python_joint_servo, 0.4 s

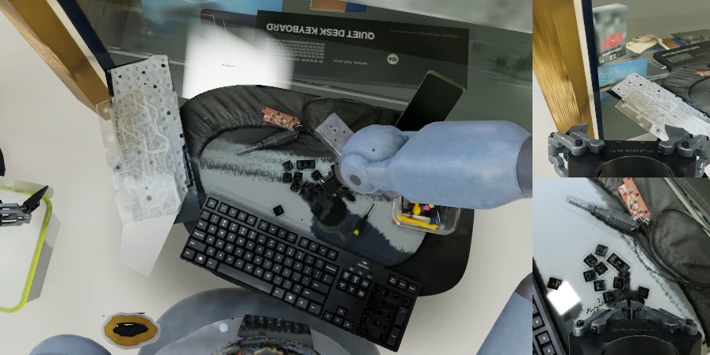R joints 47 71 -115 107 122 -26 18, 390 -67 32, 9 12 -99, 80 -61 0, 5. L joints 99 -70 -88 -114 -11 28 70, 290 452 156, 75 -30 -59, -37 -93 1, 103. Camera 121 12 1233, 20 3 -98, 17 -99 0
right.servo_j([0.828, 1.241, -2.011, 1.867, 2.124, -0.448, 0.321])
right.gripper.move(0.005)
left.servo_j([1.721, -1.215, -1.541, -1.994, -0.185, 0.485, 1.217])
left.gripper.move(0.103)

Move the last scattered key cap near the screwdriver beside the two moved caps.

right.servo_j([0.813, 1.259, -2.029, 1.850, 2.116, -0.421, 0.312])
right.gripper.move(0.002)
